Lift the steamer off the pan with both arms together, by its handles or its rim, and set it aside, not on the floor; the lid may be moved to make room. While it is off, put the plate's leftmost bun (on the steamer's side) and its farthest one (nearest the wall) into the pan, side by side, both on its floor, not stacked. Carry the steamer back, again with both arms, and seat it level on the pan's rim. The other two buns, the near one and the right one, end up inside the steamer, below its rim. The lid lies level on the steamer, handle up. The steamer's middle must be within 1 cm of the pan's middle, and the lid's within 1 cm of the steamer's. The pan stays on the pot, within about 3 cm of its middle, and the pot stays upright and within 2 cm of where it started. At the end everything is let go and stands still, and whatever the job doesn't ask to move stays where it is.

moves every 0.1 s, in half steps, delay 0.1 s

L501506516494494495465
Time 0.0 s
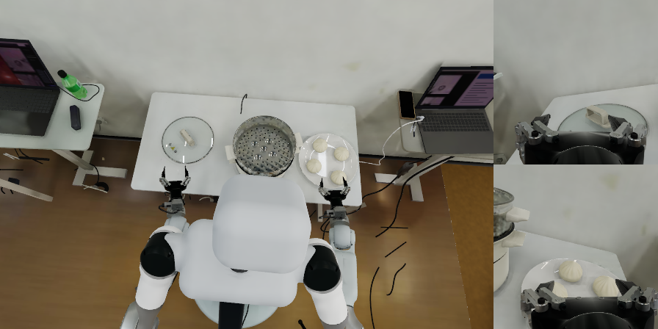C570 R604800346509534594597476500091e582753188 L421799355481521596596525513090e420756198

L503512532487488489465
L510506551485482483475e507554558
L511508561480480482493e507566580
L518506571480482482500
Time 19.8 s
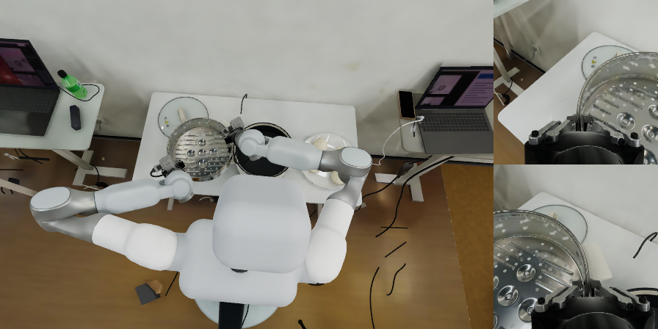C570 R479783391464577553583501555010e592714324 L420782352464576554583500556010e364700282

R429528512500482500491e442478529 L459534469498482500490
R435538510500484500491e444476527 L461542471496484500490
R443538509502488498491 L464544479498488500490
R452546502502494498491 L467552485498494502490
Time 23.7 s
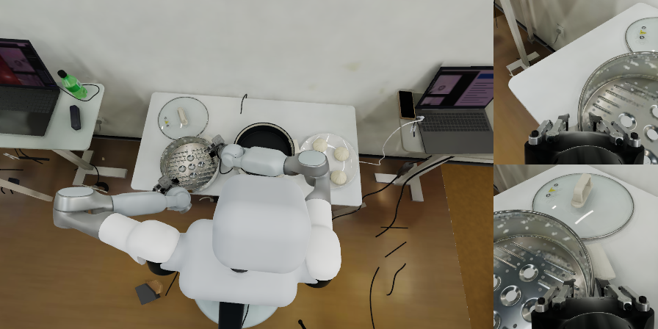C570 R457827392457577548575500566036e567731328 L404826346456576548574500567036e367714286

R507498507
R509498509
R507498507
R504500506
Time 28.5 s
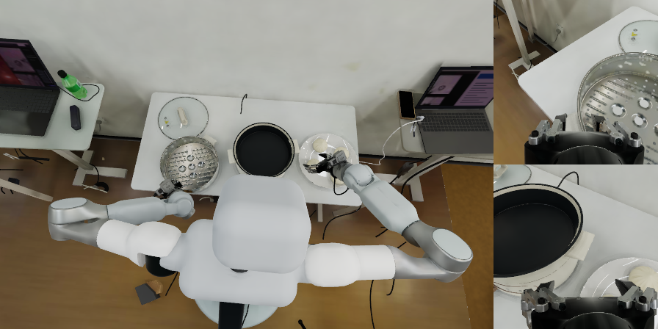C570 R579797365464576554583500555090e640696252 L411815338457577548575501566040e364715278

R553558481498504498500 Le501510492
R553558481
R551558482
R531538487
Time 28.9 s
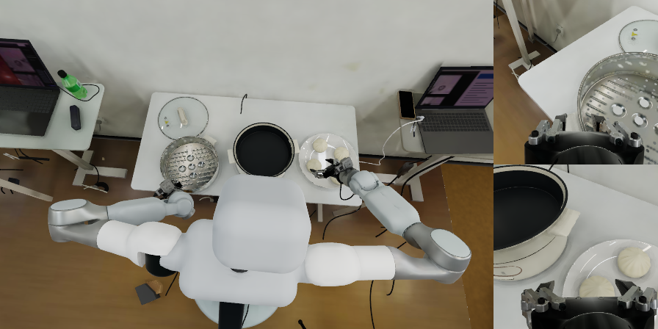C570 R591808362466576555585500553090e640697251 L411815338457577548575501566040e364716277

R523536490
R522534494500500502500
R527540490
R515528493
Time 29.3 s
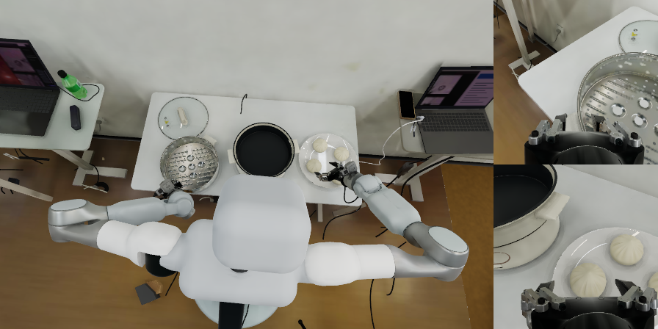C570 R597815361466576555585500552090e640697253 L411815338457577548575501566040e364716276

R504522500
R498522504
R498524502e499512514 Le501510492
R500522500e499512510 Le501510492
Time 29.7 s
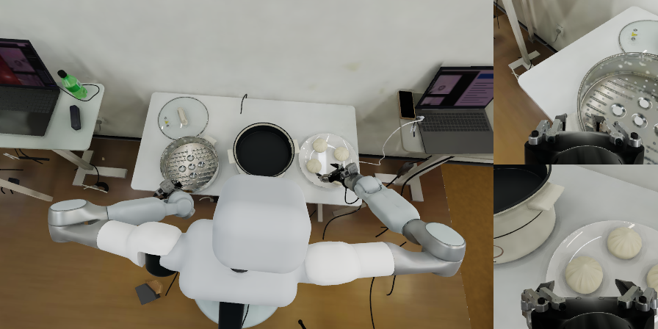C570 R599819361466576555585500552090e640698256 L411815338457577548575501566040e364716276

R500520498
R498520500
R496516504500500500500
R496516502
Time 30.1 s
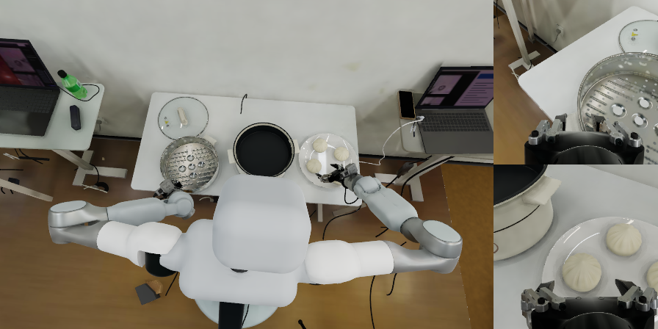C570 R600822362467576555586500552090e640700258 L411815338457577548575501566040e364717275

R496510498
R496506498
R496502498
R496502498
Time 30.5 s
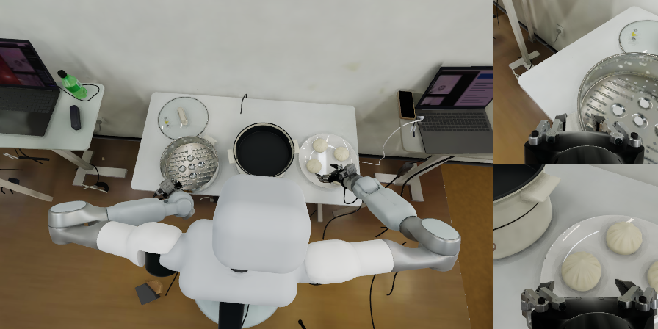C570 R600823362467576555586500552090e639700260 L411815338457577548575501566040e364717275

R496502498
R496502498
R496502498
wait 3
R491518513
R482536526
R477550532
R475554534
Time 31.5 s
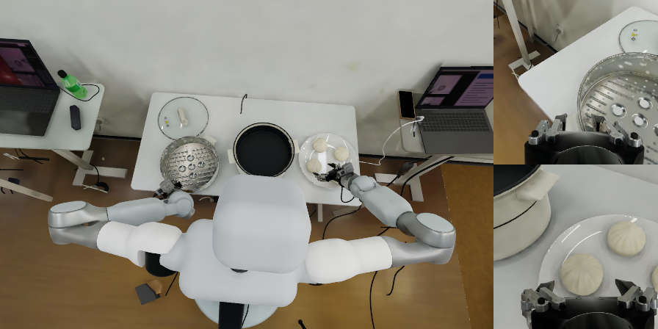C570 R598827365467576556586500551090e638702265 L411815338457577548575501566040e364717275

R476550530
R476546528
R485528517498500500460
R493510507498500500460
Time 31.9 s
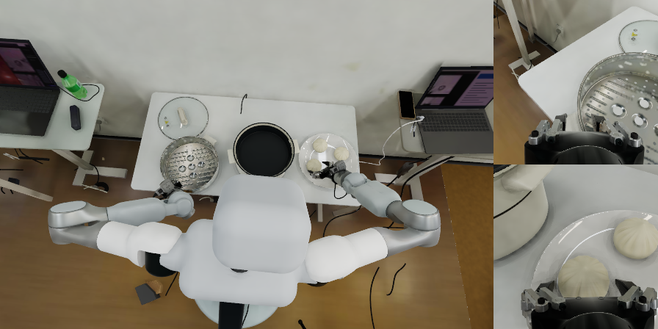C570 R594836371467576555586500552086e635706275 L411815338457577548575501566040e364717275

R500500502500500500460
R502500500500500498460
R502500500500500498460
R502500500500500500460
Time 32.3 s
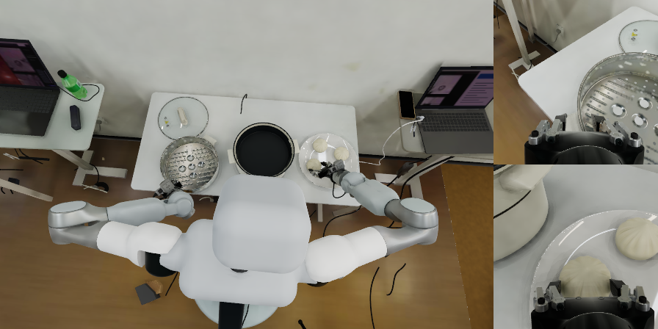C570 R593837371467577555586500551068e635707276 L411815338457577548575501566040e364717275

R505476494
R509450487
R517418485e524472424
R521402482e524470408
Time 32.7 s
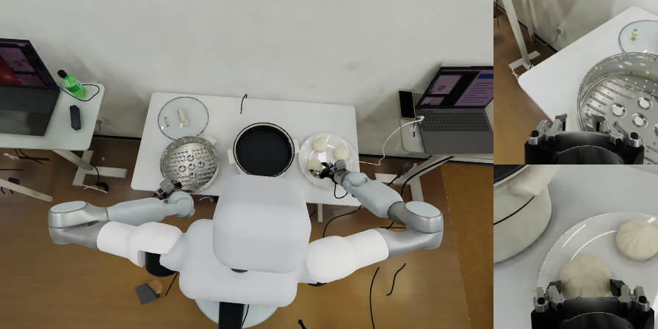C570 R594832369466578553585501552068e636705272 L411815338457577548575501566040e364717275

R517430492
R512470501
R504494502
R500496502
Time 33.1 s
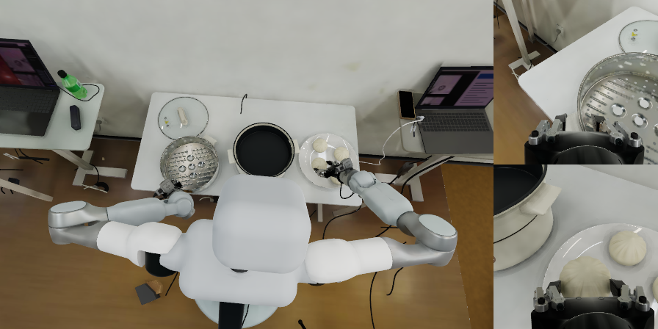C570 R596822367467577555586501551068e639701262 L411815338457577548575501566040e364717275

R500496502
R500496502
R502496502
hold
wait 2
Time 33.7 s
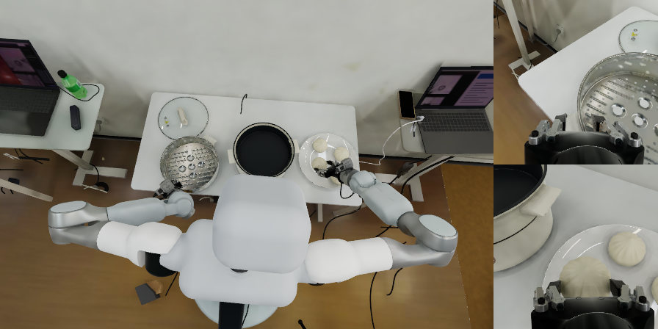C570 R596821367467577555586501551068e639701262 L411815338457577548575501566040e364717275

hold
R482476506500496500490
R465452509500492500490
R443420519502490500490
R436408522502488500490
R424404527504488502490
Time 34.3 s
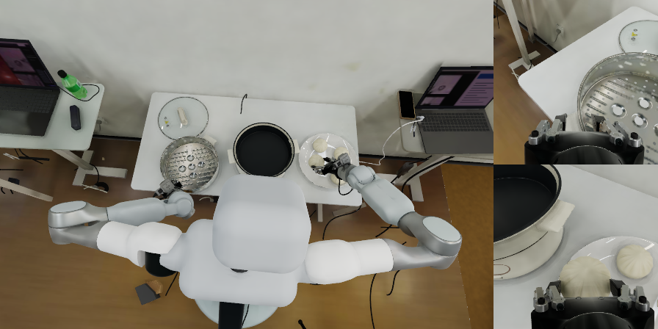C570 R588812368465578552583501556068e639699260 L411815338457577548575501566040e364717275

R422410527504488502490
R424428523502488502490
R427444520502488502490
R427462518500486502490
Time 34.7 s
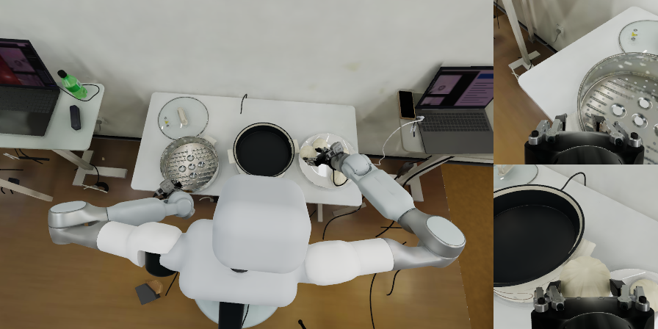C570 R575796372461577550579500562068e639698262 L411815338457577548575501566040e364717275

R427470518500486502490e493510537
R425482518500486500490e490512545
R423498515500488500490
R421510513500488500490
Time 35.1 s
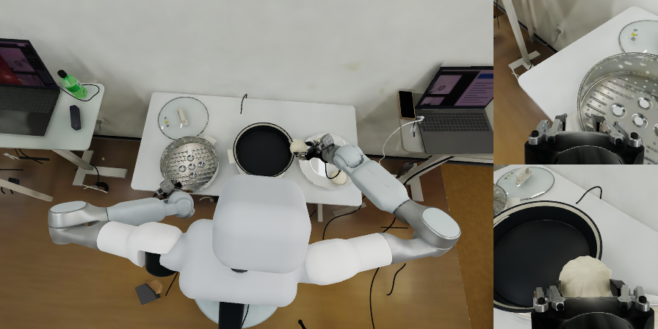C570 R564791376457577547574500567068e638699267 L411815338457577548575501566040e364717275

R421512513500486502490
R423516513498488502490
R425520514498490500490
R425524514498490500490
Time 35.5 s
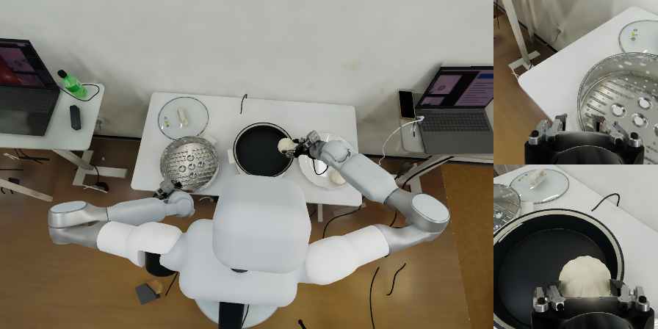C570 R548793379453577544568500573068e634700280 L411815338457577548575501566040e364717275

R425526514498490500490
R427526514500490500490
R425526512500490502490
R427530512498492502490
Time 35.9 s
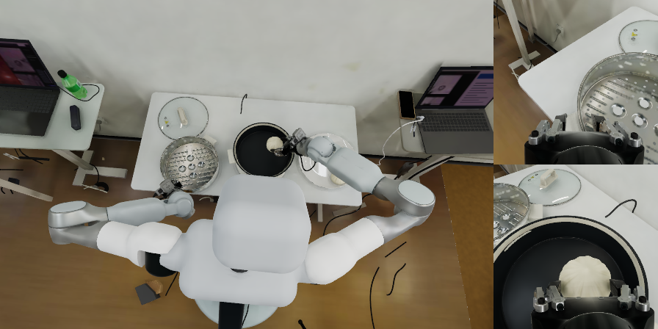C570 R535797383451577541564499577068e629703291 L411815338457577548575501566040e364717275

R429532512498492500490
R427532512498492500490
R427534512500492500490
R452522506500494502490e469502539
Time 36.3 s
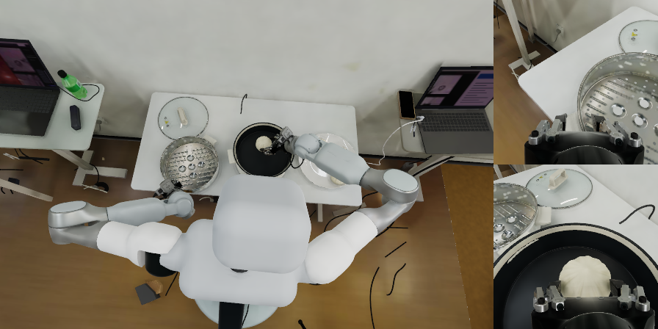C570 R524802385449577539561500580068e623706300 L411815338457577548575501566040e364717275

R462526501498494502490e471500535
R470530507498494498490
R464530507500492498490
R474522500
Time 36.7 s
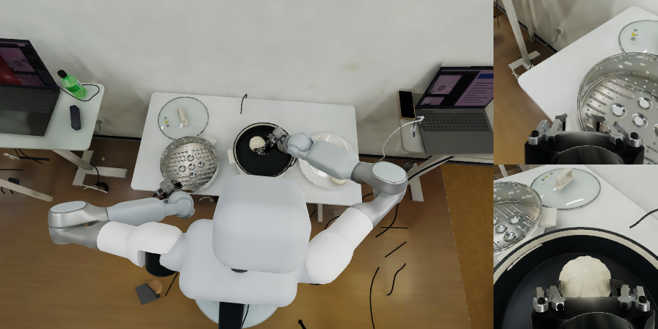C570 R516807388447577537557500582068e617707307 L411815338457577548575501566040e364717275

R486524497
R492526499
R494528499
R494524497
